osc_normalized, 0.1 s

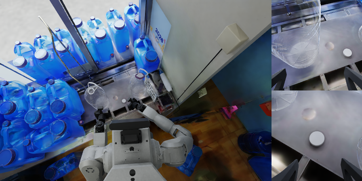R 462 15 109, 50 55 -67, 75 -67 0, 64. L 368 249 282, 79 1 -61, 1 -100 -1, 89. Camera 73 -28 1518, 34 -2 -94, -9 -100 -1

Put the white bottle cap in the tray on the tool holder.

[0.007, 0.004, -0.023, 0.002, 0.003, 0.006, -0.45, 0.000, 0.000, 0.000, 0.000, 0.000, 0.000, -0.98]
